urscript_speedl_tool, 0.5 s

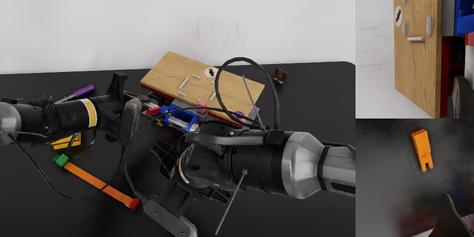R -7 478 247, -18 91 36, -79 -35 51, 33. L -89 470 418, 64 47 60, -25 87 -42, 11. Camera 567, -2 78 62, 100 3 0

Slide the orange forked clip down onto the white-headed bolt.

speedl(in_tool([0.047, -0.011, 0.001, 0.28, -0.08, -0.34]), a=5) # right
rq_move(167) # right
speedl(in_tool([0.000, 0.000, 0.000, 0.00, 0.00, 0.00]), a=5) # left
rq_move(255) # left
